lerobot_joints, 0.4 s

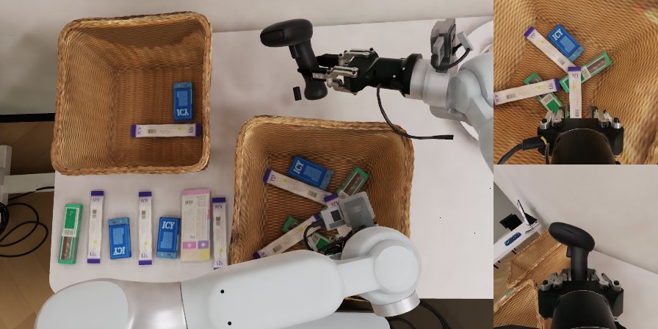R joints 9 72 -71 29 95 -15 -52, 721 10 181, 29 87 -40, 71 -48 -52, 35. L joints -3 -80 64 -84 -152 -8 -76, 418 -71 58, 10 -2 -100, 34 -94 5, 44. Camera 433 45 905, 15 10 -98, 0 -99 -10
{"right_j1.pos": 8.8, "right_j2.pos": 72.2, "right_j3.pos": -70.5, "right_j4.pos": 29.3, "right_j5.pos": 95.3, "right_j6.pos": -15.5, "right_j7.pos": -51.8, "right_grip.pos": 39, "left_j1.pos": -2.5, "left_j2.pos": -80.0, "left_j3.pos": 64.3, "left_j4.pos": -84.3, "left_j5.pos": -151.9, "left_j6.pos": -8.5, "left_j7.pos": -75.8, "left_grip.pos": 49}

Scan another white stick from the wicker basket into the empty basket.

{"right_j1.pos": 8.8, "right_j2.pos": 72.2, "right_j3.pos": -70.5, "right_j4.pos": 29.3, "right_j5.pos": 95.3, "right_j6.pos": -15.5, "right_j7.pos": -51.8, "right_grip.pos": 0, "left_j1.pos": -1.9, "left_j2.pos": -79.9, "left_j3.pos": 64.0, "left_j4.pos": -82.9, "left_j5.pos": -152.5, "left_j6.pos": -8.0, "left_j7.pos": -75.6, "left_grip.pos": 48}
